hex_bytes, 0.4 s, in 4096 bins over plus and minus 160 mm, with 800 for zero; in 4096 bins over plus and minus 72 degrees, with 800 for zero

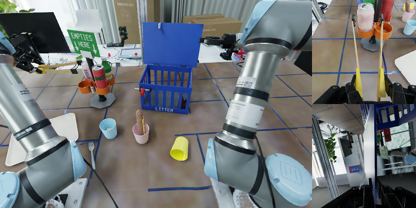R 231 320 833, -100 -2 9, -8 -20 -98, 13. L -639 437 765, 68 73 2, 4 0 -100, 52. Camera 651, -1 68 73, 100 2 0

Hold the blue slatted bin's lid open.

800800800800800800D854CFC257D68797F278365C
